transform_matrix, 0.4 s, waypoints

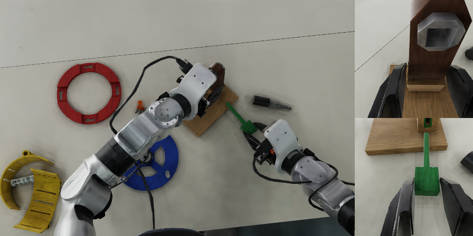R 286 -173 30, 69 53 -49, 61 -80 -1, 24. L 388 -96 68, 58 -64 -51, -75 -66 -2, 39. Camera 87 -5 919, 26 -2 -97, -6 -100 0
right matrix: 0.395 0.605 0.691 0.286 0.286 -0.796 0.534 -0.173 0.873 -0.013 -0.487 0.030; gripper: 0.024
left matrix: 0.327 -0.749 0.577 0.388 -0.389 -0.663 -0.640 -0.096 0.861 -0.015 -0.508 0.068; gripper: 0.039

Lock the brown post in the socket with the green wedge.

right matrix: 0.445 0.435 0.782 0.294 0.213 -0.900 0.380 -0.157 0.870 -0.002 -0.493 0.035; gripper: 0.000
left matrix: 0.339 -0.748 0.570 0.387 -0.399 -0.663 -0.633 -0.096 0.852 -0.013 -0.524 0.065; gripper: 0.000
